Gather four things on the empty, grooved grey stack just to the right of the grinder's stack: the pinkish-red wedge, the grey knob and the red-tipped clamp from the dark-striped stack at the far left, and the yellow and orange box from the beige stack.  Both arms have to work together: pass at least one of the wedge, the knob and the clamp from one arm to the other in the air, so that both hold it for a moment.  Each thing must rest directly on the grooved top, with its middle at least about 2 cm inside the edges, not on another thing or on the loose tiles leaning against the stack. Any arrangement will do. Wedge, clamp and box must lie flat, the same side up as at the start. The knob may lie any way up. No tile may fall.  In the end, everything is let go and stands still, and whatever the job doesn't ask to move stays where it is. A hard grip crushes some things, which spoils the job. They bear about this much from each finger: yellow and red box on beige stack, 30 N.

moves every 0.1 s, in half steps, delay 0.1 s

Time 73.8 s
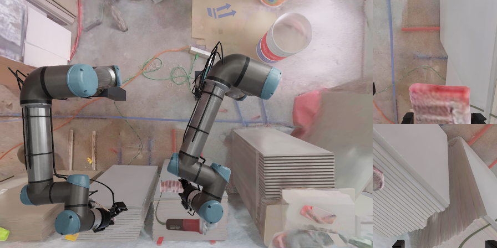C592 R445755147534591476557501582081 L500760174466594500501501400061

R737500618502410500500
R733500632502408500500
R682500609500428500500
R675500615500430498500
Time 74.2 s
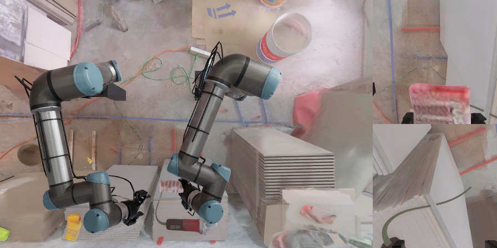C592 R469755159540591488527500596081 L500760174466594500501501400061

R650500607500438498500
R620498590500450498500
R585498565500464498500
R552500539500478498500
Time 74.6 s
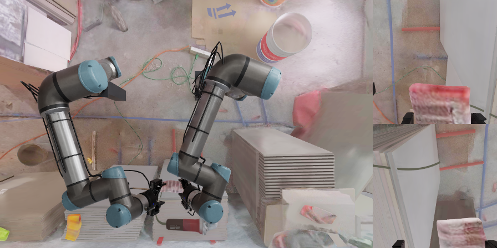C592 R486755171542591498504500600081 L500760174466594500501501400061

R528500522500488500500
R513500510
R505500505
hold
